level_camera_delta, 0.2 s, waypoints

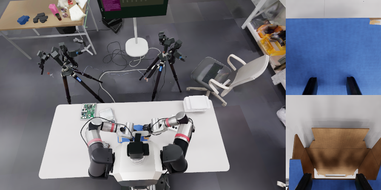R -9 1344 224, -42 91 -6, 13 0 -99, 61. L -125 1329 200, 1 100 1, -99 1 -14, 41. Camera 1442, -1 91 42, 100 1 0

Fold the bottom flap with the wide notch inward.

R489510497500500500499 L499502497499500500499
